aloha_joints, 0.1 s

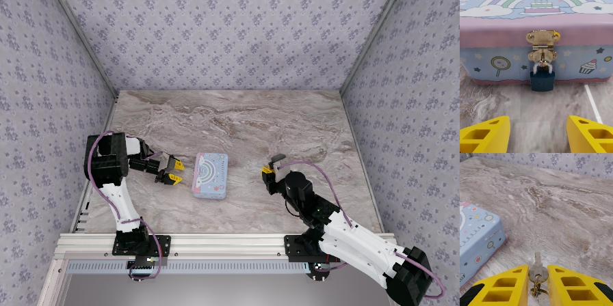R joints 44 37 17 -2 14 7, 230 -141 159, 82 45 -37, 47 -88 -3, 13. L joints 8 116 57 -54 63 117, 273 193 32, -6 -90 -43, -100 7 -1, 43. Camera -164 -8 945, 50 0 -86, 0 -100 0
[0.133, 2.032, 0.998, -0.939, 1.101, 2.037, 0.46, 0.762, 0.649, 0.303, -0.036, 0.244, 0.129, 0.15]

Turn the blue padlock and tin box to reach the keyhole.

[0.133, 2.032, 0.998, -0.939, 1.101, 2.037, 0.47, 0.749, 0.620, 0.293, -0.096, 0.289, 0.125, 0.00]
